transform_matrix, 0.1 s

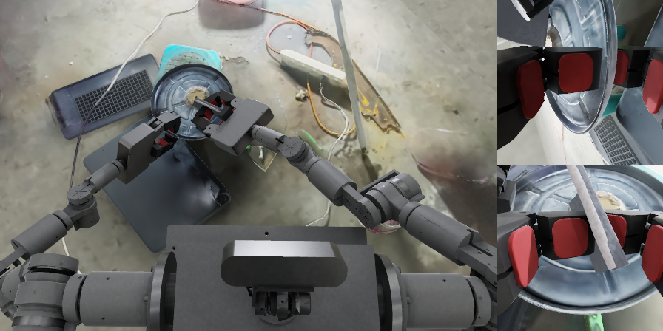R 620 215 170, 53 63 -57, 76 -65 -2, 0. L 582 285 151, 70 -49 -51, -39 33 -86, 0. Camera 3 46 1489, 30 0 -95, 1 -100 0
right matrix: 0.382 0.759 0.527 0.620 0.421 -0.651 0.632 0.215 0.823 -0.020 -0.568 0.170; gripper: 0.000
left matrix: -0.593 -0.390 0.705 0.582 -0.804 0.334 -0.492 0.285 -0.044 -0.858 -0.511 0.151; gripper: 0.000

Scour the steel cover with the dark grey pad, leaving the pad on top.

right matrix: 0.378 0.762 0.526 0.623 0.427 -0.647 0.631 0.214 0.821 -0.014 -0.570 0.169
left matrix: -0.593 -0.390 0.705 0.582 -0.804 0.333 -0.492 0.285 -0.043 -0.859 -0.511 0.151
